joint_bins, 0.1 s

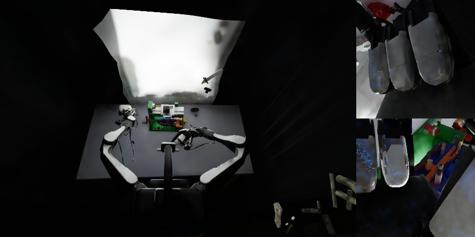R joints -35 -66 68 24 -20 -10, 337 -24 86, -26 96 0, -52 -14 84, 89, tips 34 133 70, 39 17 79, 26 76 4, 40 74 -8, 53 73 -26. L joints 34 -85 108 85 36 -36, 587 336 19, 19 -28 -94, 92 39 7, 32, tips 36 -102 71, 36 -44 73, 20 -73 12, 33 -72 -2, 47 -71 -16. Camera -172 -18 1301, 51 -3 -86, -1 -100 2

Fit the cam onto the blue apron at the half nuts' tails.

128 128 128 128 128 128 249 128 128 128 128 128 128 128 128 128 128 128 128 128 128 128 128 128 128 128 128 128 73 128 128 128 128 128 128 128 128 128 128 128 128 128 128 128
